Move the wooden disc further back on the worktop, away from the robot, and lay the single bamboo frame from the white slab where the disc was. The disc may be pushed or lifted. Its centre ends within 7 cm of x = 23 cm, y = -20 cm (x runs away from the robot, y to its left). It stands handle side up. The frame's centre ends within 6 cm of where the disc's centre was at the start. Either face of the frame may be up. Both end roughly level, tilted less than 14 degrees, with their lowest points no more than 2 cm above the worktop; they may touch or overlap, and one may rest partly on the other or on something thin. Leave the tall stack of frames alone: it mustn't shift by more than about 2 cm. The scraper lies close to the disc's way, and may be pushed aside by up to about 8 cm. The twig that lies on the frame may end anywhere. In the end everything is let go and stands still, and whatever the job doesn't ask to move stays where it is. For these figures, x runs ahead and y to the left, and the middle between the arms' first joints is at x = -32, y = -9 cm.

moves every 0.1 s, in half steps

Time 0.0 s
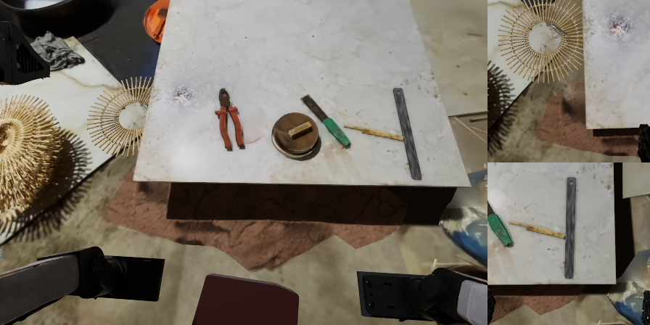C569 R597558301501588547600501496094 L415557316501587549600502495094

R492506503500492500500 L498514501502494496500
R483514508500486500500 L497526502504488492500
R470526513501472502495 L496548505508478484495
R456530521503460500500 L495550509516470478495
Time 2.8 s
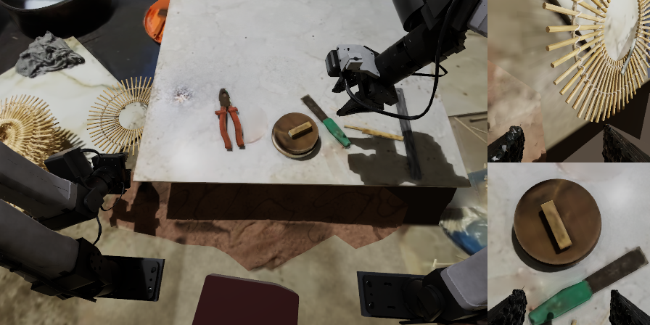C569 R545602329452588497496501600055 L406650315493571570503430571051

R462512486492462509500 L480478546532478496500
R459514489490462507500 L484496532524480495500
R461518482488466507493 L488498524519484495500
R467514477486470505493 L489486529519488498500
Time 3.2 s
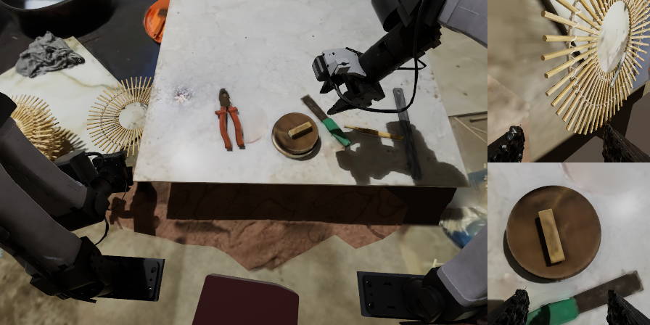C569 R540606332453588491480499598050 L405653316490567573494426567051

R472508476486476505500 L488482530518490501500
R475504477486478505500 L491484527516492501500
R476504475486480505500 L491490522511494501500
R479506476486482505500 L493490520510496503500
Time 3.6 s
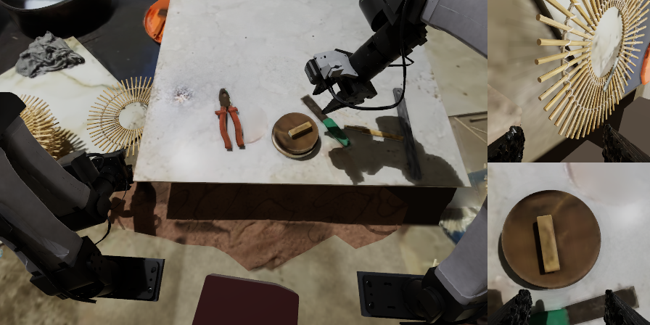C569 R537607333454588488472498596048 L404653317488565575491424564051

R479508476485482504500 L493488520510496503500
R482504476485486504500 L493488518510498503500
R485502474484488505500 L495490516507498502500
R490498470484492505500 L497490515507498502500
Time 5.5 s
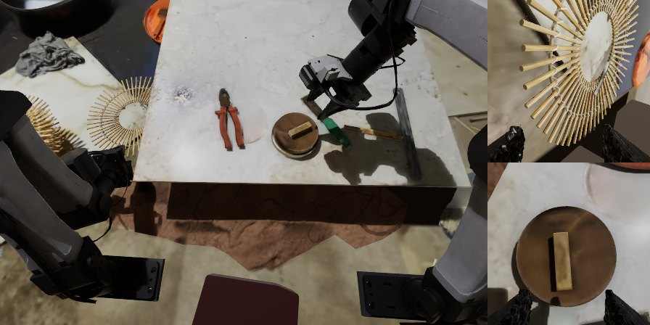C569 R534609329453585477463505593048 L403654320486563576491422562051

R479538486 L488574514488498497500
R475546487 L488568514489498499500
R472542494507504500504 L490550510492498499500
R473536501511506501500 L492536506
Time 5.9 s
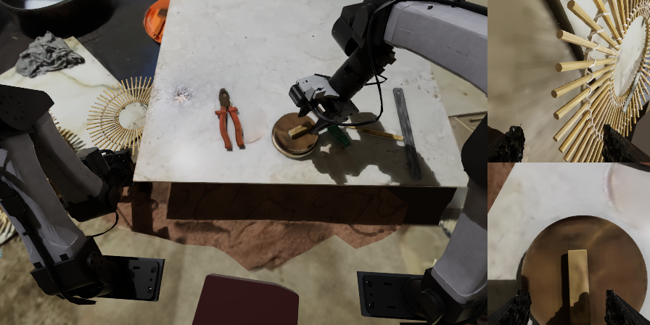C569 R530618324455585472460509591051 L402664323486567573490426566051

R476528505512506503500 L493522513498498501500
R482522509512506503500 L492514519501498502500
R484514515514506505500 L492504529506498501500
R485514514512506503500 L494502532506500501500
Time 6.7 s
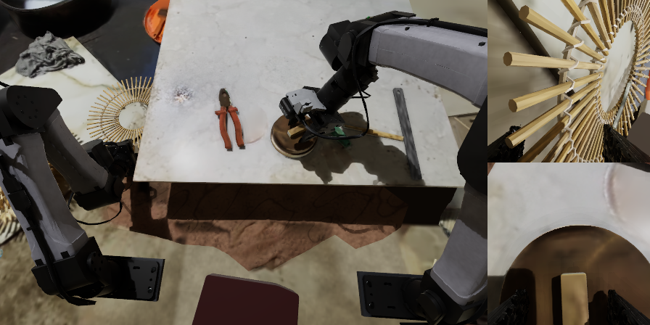C569 R526624324453584475461506592052 L400666333485562577491422561051

R499526506506506498500 L500496503500498500500
R501528504505504496500 L500488497502498499500
R504528505505504494467 L500482493504498499500
R505528504505504494467 L501476492
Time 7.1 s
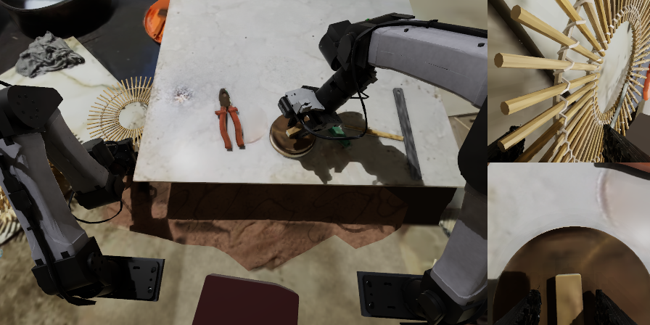C569 R525624324451584476461503592028 L400666333485562577490421561051

R507528500501504492464 L499470496508500501476
R510526500503504490481 L499468498508500501476
R510522500503504490486 L495466504511500501474
R510518500503504490486 L495464506511500501486
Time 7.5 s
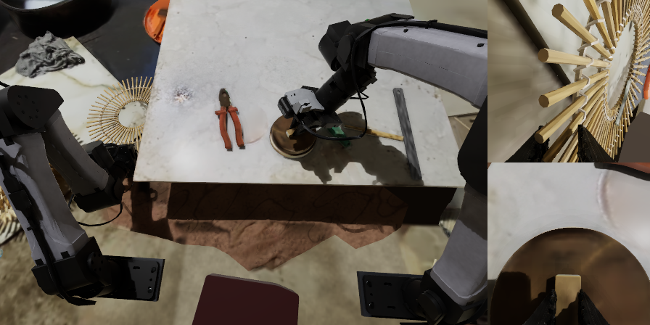C569 R525624324450583476461503592015 L400665331485561577490421561018

R510494500503512490486 L496462508512500503489
R510470503503520490490 L496466508511500501495
R510442503503530490490 L495450514514498502486
R511414504504538492490 L493436518514498502486
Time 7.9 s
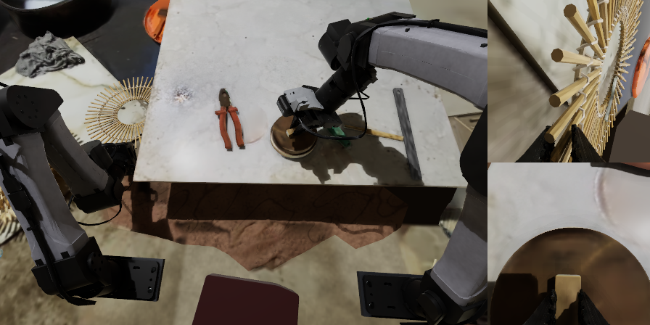C569 R525624324451584476465506594015 L400663333484558580491418557013

R513406517506544495490 L488428534514490502488
R514408527506548498490 L484436545508482501490
R515434526503542498490 L486462534502480499492
R515454539505544496490 L477476535496474498493
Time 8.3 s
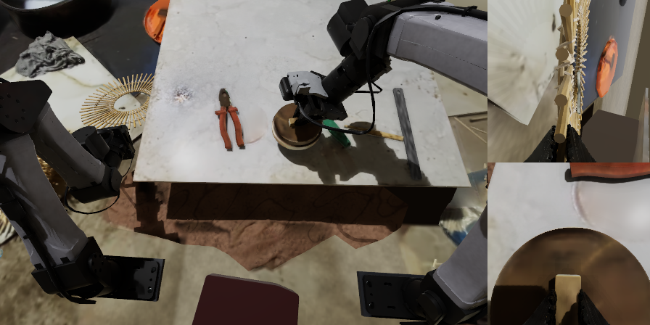C569 R526614325450585484484509598015 L399649342479546586492411545007

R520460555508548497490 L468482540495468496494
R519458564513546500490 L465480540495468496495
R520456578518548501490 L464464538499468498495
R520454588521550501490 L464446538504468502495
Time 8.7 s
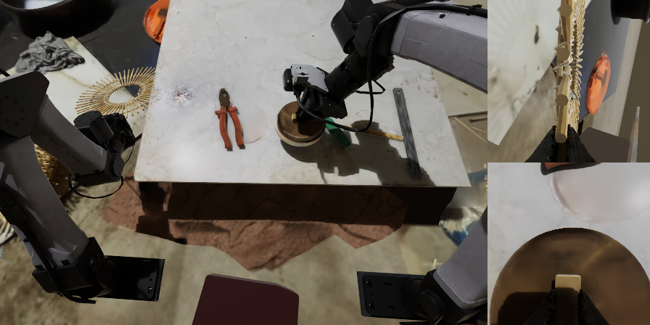C569 R528615328450586489503514599015 L397646349470546583486411544007

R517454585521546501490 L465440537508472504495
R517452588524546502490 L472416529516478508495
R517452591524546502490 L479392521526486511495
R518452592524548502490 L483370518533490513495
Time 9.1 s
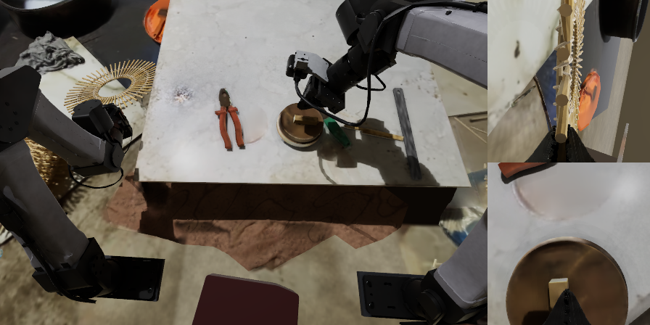C569 R529614335450586499520514597000 L395640352462543582484410540006

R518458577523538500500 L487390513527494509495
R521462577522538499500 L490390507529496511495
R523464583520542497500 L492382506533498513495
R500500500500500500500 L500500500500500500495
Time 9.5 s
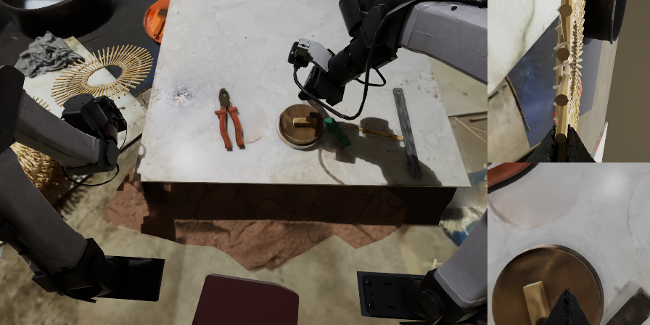C569 R530612339450587505532513594000 L394632352460537584485407534006

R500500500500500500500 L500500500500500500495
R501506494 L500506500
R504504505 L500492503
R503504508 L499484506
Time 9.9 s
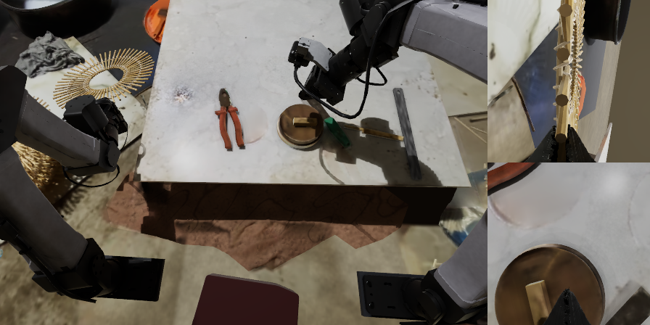C569 R530612339450587505532513594000 L394634351460539583485408536006

R503504508 L499484506
R503504508 L499484506
R502504509 L499484506
R510500503506496501514 L499476508508500501495
R516500495508488501510 L497468510510500503495
R530496480511476501524 L496462511512500503495
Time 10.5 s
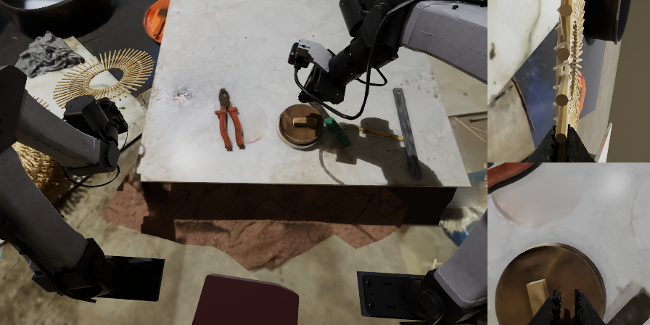C569 R530612338450587503529513595015 L394634351460539583485408536006

R544490472514468502515 L495454514515500503495
R550478469517464502523 L492446516518498504495
R546464465520462503515 L491440517520498507495
R531458468518468504514 L492410516527498509495
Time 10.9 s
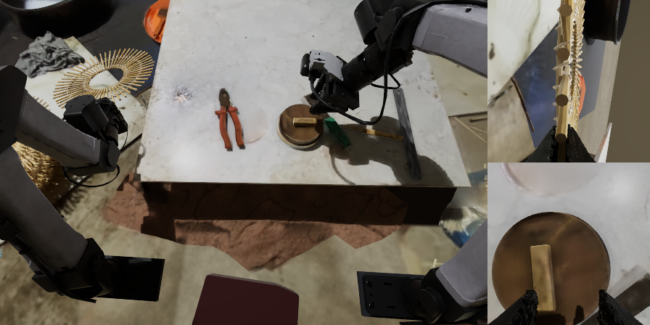C569 R537614336450587499514509599042 L394633351460538583485408535006

R519460473515476503506 L492388516534498512495
R513466477510484503500 L493376513535498513495
R511472479507490502500 L495382509534498514495
R511474481506494501500 L495412504525500513495
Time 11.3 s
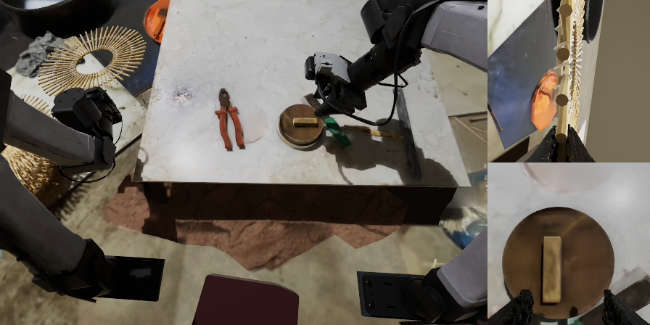C569 R538613334449586498505505600047 L394622354458527587488404524006

R511474484506496501500 L494428499521500511495
R510472487 L496434498519500511495
R509472488 L496432498519500511495
R509472488 L496428498520500510495
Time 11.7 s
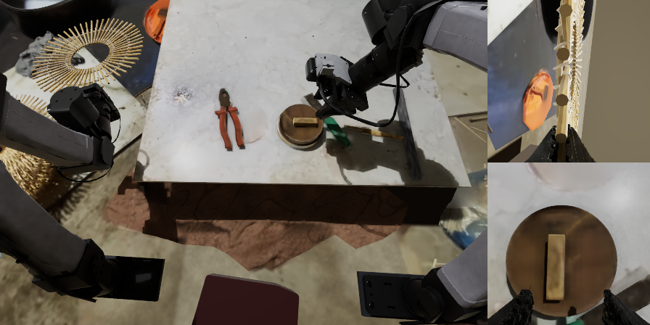C569 R538612333449586498504505600047 L394619354458524588489403522006

R508476491 L496430498520498510495
R505486494 L496434498520498510495
R502498496 L496436498519498511495
R500506497 L498436497517500509495
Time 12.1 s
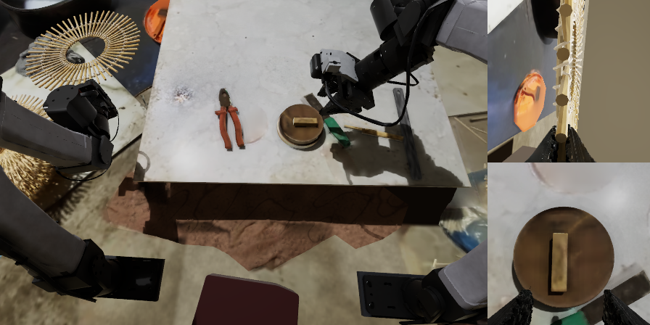C569 R539609332449586500504502600047 L393615354457520588491402518006

R500504500 L498440497517500509495
R498504501 L498446497516500508495
R498504501 L498454497513500507495
R498504501 L498458497512500509495
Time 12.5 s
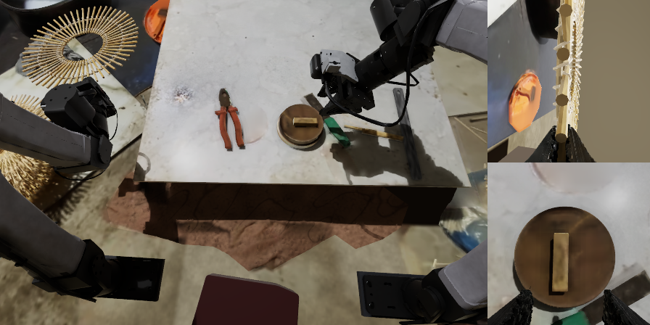C569 R539609332449586500504502600047 L393613354457518589491402516006

L498456497512500509495
L498458497513500507495
L498460497512500506495
L497470500508500504495
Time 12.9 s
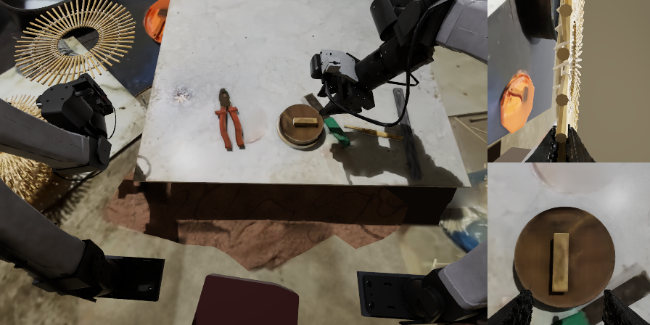C569 R539609332449586500504502600047 L393609354457514589494401512006

L497484500
hold
L499506498
L499508498
L499508498
L500506500
L500506500
L500506500
L500506500
L500506500
L500506500
L500506500
L500506500
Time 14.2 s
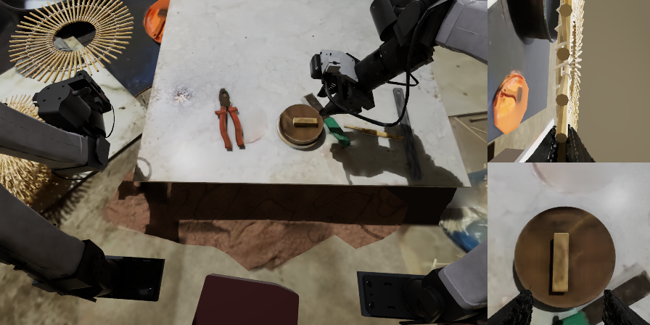C569 R539609332449586500504503600047 L393607354457512590495401510006

L500506500
L500506500
L501506502
L501506502
R490514500 L500506500
R480526497500502500500 L500506500
R472542496 L500506500
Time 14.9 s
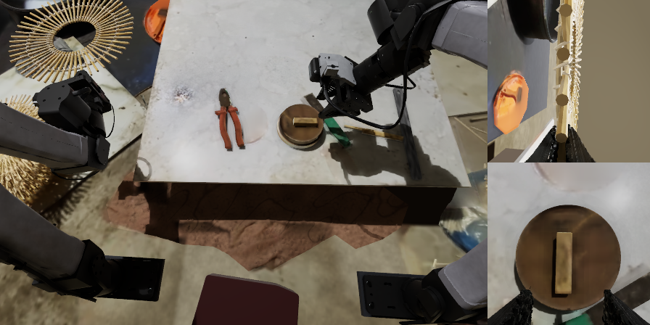C569 R539611331449586498504504600047 L393607354457512590495401510006

R463550498 L501504502
R464548505501504502505 L501504502
R469546512504506502505
R475540514504506502500
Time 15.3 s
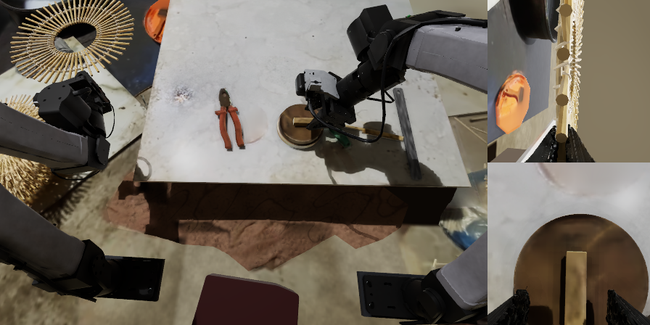C569 R534619329449586496504506600051 L393608353457512589495401511006

R478534514506504501500
R481532515506504501500
R481532512506504501500
R487528510
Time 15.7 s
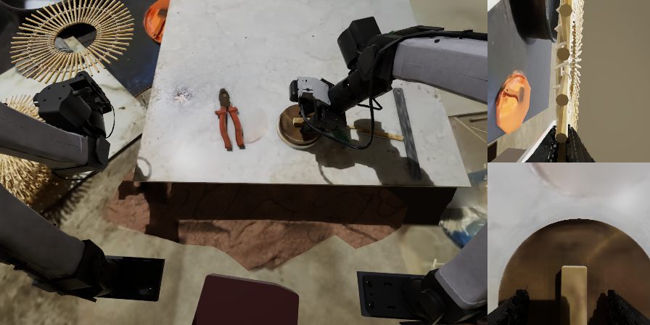C569 R532624330449586497504506600051 L393608353457512589495401511006

R492524509
R495524504
R498526501
R499526498499502496468
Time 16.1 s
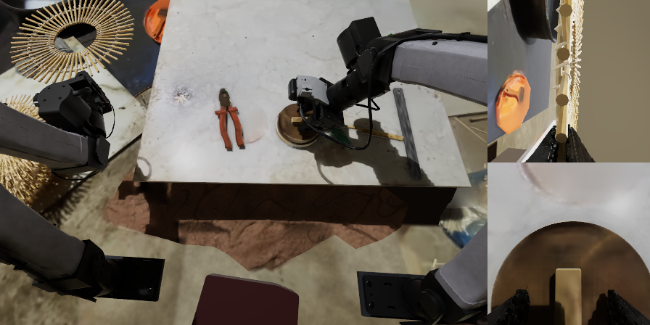C569 R530624331446584500505503600044 L393608353457512589495401511006

R500528497498502494468
R503526498498502494464
R506526498498502491480
R508522497497502492486
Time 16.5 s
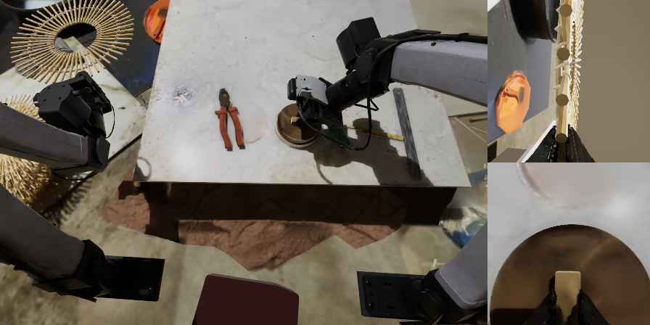C569 R529624332445584500504503600015 L393608353457513589495401511006

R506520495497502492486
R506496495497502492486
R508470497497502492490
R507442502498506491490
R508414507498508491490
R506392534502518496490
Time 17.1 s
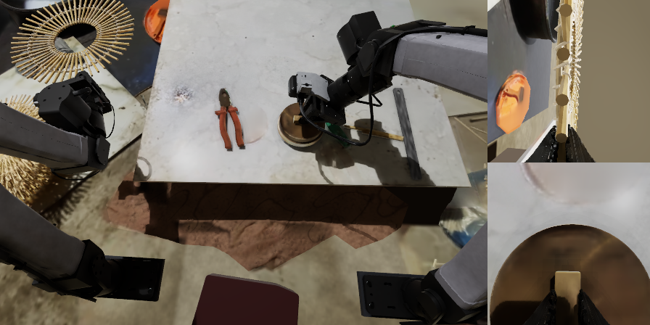C569 R531622331448586498506506600015 L393608353457513589495401511006

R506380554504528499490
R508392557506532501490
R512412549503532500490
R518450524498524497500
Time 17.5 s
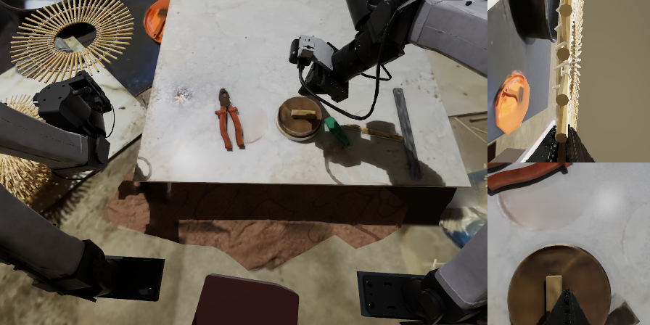C569 R529607340447585507517502598000 L393608354457512589495401511006

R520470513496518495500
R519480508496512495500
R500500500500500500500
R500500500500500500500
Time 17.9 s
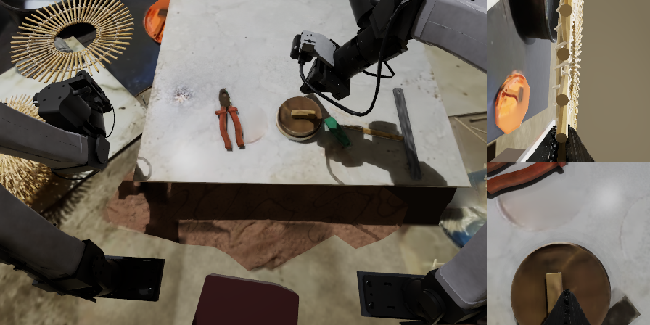C569 R530607340448585507521505598000 L393608354457512589495401511006

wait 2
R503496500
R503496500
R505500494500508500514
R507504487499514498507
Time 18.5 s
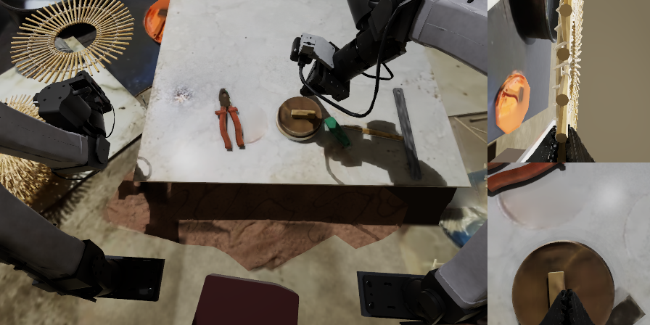C569 R530609338448586504522508597006 L393608354457512589495401511006

R514506479499528496511
R518488484508538494505
R519470488515546493516
R516464495521550494511
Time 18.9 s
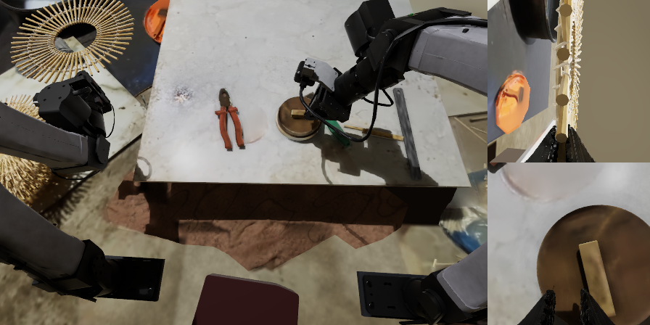C569 R534616330453588504535515593019 L393608354457512589495401511006

R517470499520554493516
R522480499517558492511
R522482499517560492517
R524482499517560492511
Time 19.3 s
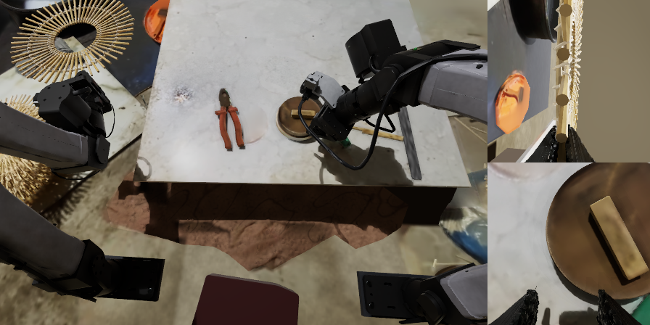C569 R537618322460591513556513582040 L393608354457512589495401511006

R523478500517560492517
R524478502518560491511
R524488505518558494516
R524496505518554494510
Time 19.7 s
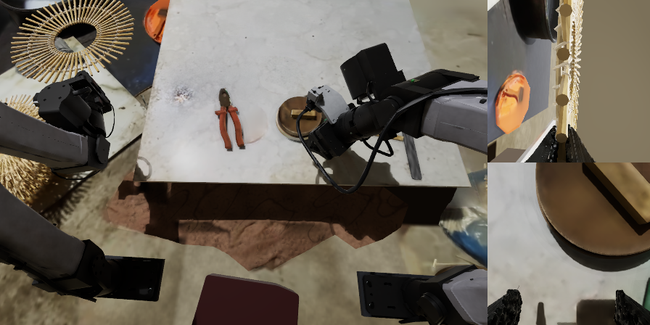C569 R541622314471594520577510563063 L393608354457512589495401511006

R519504518519544495505
R509502528522532499500
R504498538523522500500
R500492540523514500500
